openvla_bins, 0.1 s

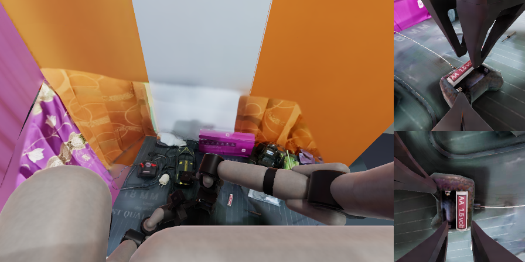R 45 253 741, -2 68 73, 37 -67 64, 25. L -9 279 747, 86 -11 51, 44 66 -60, 0. Base. Camera 771, 0 -69 -72

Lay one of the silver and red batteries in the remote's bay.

130 126 127 130 127 129 47 128 128 128 128 128 128 0 128 128 128
